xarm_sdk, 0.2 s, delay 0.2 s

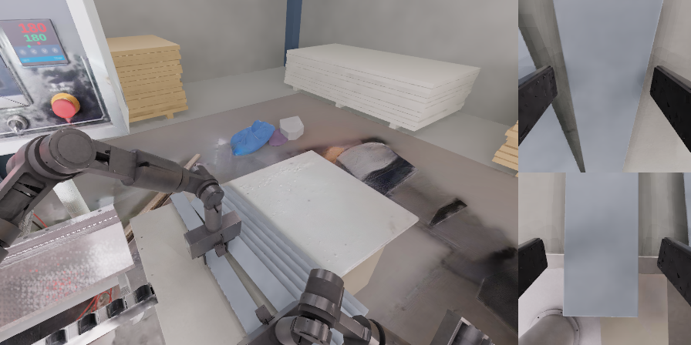R 339 -2 32, 36 26 -90, 57 -82 -1, 84. L 573 156 31, 16 11 -98, -58 82 0, 71. Base. Camera 58 0 746, 81 1 -59, 0 -100 0
right.set_servo_cartesian([339.2, -2.1, 31.8, -179.6, -26.0, 34.8])
right.set_gripper_position(761)
left.set_servo_cartesian([573.1, 155.6, 30.9, -180.0, 11.5, -144.9])
left.set_gripper_position(638)
base.move(0.0, 0.0, 0.0)

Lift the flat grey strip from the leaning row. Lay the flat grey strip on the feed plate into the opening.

right.set_servo_cartesian([339.7, -0.4, 29.9, -179.4, -26.1, 34.7])
right.set_gripper_position(765)
left.set_servo_cartesian([574.4, 154.5, 26.8, -179.8, 11.7, -145.0])
left.set_gripper_position(637)
